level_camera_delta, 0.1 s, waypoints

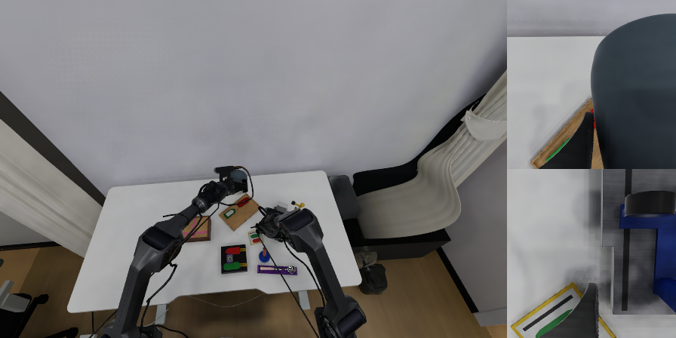R 61 1040 428, 7 98 20, 93 1 -38, 78. L -96 853 575, 24 75 61, 97 -25 -7, 89. Camera 1058, -2 79 62, 100 2 0

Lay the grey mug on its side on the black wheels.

R505487499505503497498 L499501500500500500459
